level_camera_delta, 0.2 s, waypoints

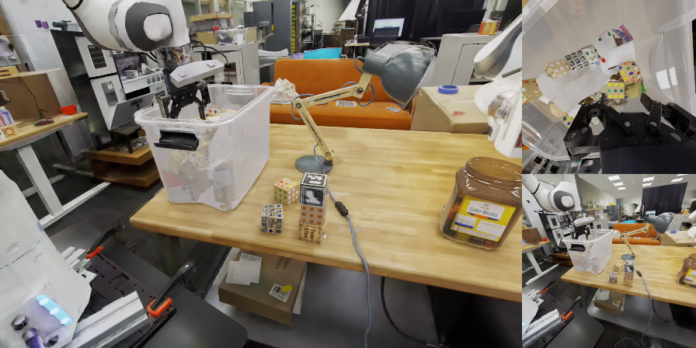R -218 242 742, 0 99 17, -72 12 -69, 81. Camera 486, -3 49 87, 100 5 0

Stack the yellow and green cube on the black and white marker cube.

R497516522503500500501
